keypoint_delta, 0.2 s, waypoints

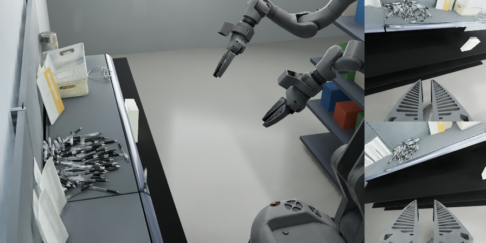R 151 927 1987, -51 71 -48, -24 42 88, 40. L 304 938 1608, -61 78 14, 6 -14 99, 22. Base. Camera 1069, 0 50 86, 100 0 0

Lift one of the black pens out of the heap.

R500501501499500503501496495 L500500499500499502500500503 B510499500
